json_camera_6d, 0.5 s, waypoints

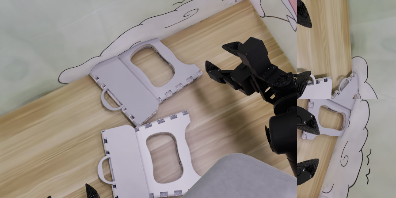R 182 -118 897, -43 -44 79, 73 -68 3, 56. L -209 232 869, -25 -62 75, 95 -30 6, 92. Camera 1017, 0 -25 -97
{"right": {"position": [0.182, -0.118, 0.897], "rotation": [-0.522, -0.590, -0.616, 0.734, -0.679, 0.028], "gripper": 0.056}, "left": {"position": [-0.209, 0.232, 0.869], "rotation": [-0.188, -0.724, -0.664, 0.951, -0.304, 0.062], "gripper": 0.092}}

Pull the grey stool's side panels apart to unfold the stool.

{"right": {"position": [0.081, -0.112, 1.030], "rotation": [-0.639, -0.558, -0.530, 0.706, -0.699, -0.115], "gripper": 0.055}, "left": {"position": [-0.209, 0.232, 0.869], "rotation": [-0.188, -0.724, -0.664, 0.951, -0.304, 0.062], "gripper": 0.092}}
